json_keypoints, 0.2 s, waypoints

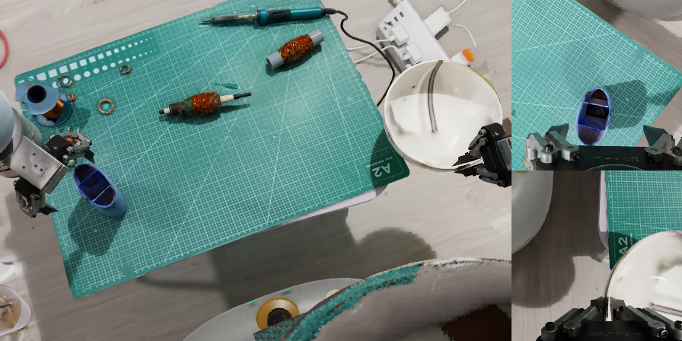R 253 -354 101, 17 25 -95, 99 -1 17, 9. L 411 219 159, -4 -11 -99, -57 82 -7, 86. Camera 107 40 1080, 25 -9 -97, -34 -94 0
{"right": {"points": [232.8, -383.8, 215.6, 238.8, -353.5, 98.8, 267.0, -353.9, 103.6]}, "left": {"points": [416.1, 232.3, 278.0, 381.1, 262.6, 155.2, 441.8, 175.8, 162.4]}}

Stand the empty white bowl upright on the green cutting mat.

{"right": {"points": [239.8, -353.2, 217.6, 251.1, -321.5, 102.0, 270.8, -321.5, 105.6]}, "left": {"points": [417.6, 217.4, 279.2, 387.5, 253.0, 156.8, 441.0, 162.4, 162.5]}}
